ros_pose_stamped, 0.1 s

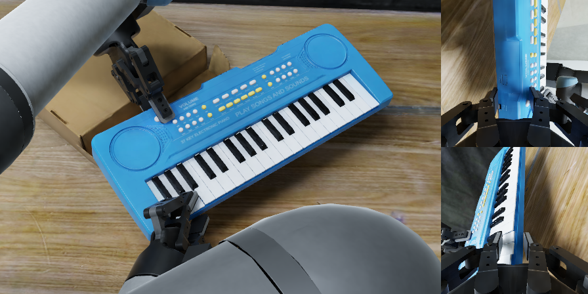R 479 33 123, 91 -18 -37, -41 -38 -83, 30. L 629 92 144, -58 -53 -62, -49 -38 78, 40. Camera 86 -22 794, 60 3 -80, 5 -100 0
right_pose: {position: {x: 0.4788, y: 0.0325, z: 0.1230}, orientation: {x: -0.658, y: 0.500, z: -0.506, w: 0.247}}
right_gripper: {position: 0.0297}
left_pose: {position: {x: 0.6288, y: 0.0919, z: 0.1440}, orientation: {x: 0.814, y: -0.384, z: -0.169, w: 0.402}}
left_gripper: {position: 0.0401}

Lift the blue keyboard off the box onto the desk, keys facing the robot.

right_pose: {position: {x: 0.4671, y: 0.0446, z: 0.1237}, orientation: {x: -0.624, y: 0.543, z: -0.521, w: 0.213}}
right_gripper: {position: 0.0294}
left_pose: {position: {x: 0.6202, y: 0.0826, z: 0.1401}, orientation: {x: 0.786, y: -0.436, z: -0.198, w: 0.391}}
left_gripper: {position: 0.0030}
